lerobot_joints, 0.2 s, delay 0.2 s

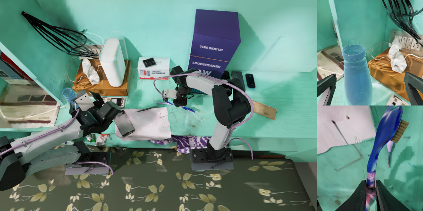R joints 26 102 67 -53 -6 -54, 278 -156 68, -2 11 -99, 98 -17 -4, 12. L joints -48 57 30 -38 -84 -65, 232 302 226, 77 63 -10, 63 -78 0, 89. Camera -156 -25 875, 47 -3 -88, -3 -100 1
{"right_j1.pos": 26.0, "right_j2.pos": 102.4, "right_j3.pos": 66.9, "right_j4.pos": -52.9, "right_j5.pos": -6.1, "right_j6.pos": -54.3, "right_grip.pos": 14, "left_j1.pos": -48.3, "left_j2.pos": 56.7, "left_j3.pos": 30.2, "left_j4.pos": -38.0, "left_j5.pos": -83.9, "left_j6.pos": -64.6, "left_grip.pos": 99}

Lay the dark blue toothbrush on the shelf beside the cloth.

{"right_j1.pos": 20.8, "right_j2.pos": 96.7, "right_j3.pos": 59.4, "right_j4.pos": -50.7, "right_j5.pos": -3.3, "right_j6.pos": -36.5, "right_grip.pos": 0, "left_j1.pos": -48.3, "left_j2.pos": 56.7, "left_j3.pos": 30.2, "left_j4.pos": -38.0, "left_j5.pos": -83.9, "left_j6.pos": -64.6, "left_grip.pos": 100}
